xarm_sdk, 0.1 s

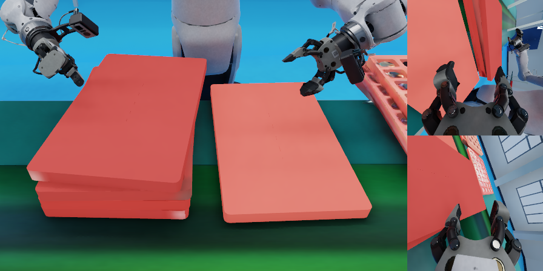R 399 -296 206, 74 62 -25, 55 -34 77, 70. L 362 224 184, 29 -83 -48, -21 -55 81, 83. Camera 1075 10 602, -76 0 -64, 0 100 0
right.set_servo_cartesian([398.9, -296.0, 205.5, 108.3, -36.1, 119.0])
right.set_gripper_position(494)
left.set_servo_cartesian([362.5, 223.7, 183.7, 120.8, -19.4, 8.4])
left.set_gripper_position(584)

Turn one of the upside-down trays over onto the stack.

right.set_servo_cartesian([392.4, -305.7, 202.0, 107.0, -29.5, 126.3])
right.set_gripper_position(491)
left.set_servo_cartesian([349.2, 208.9, 173.0, 116.3, -14.3, 7.7])
left.set_gripper_position(576)
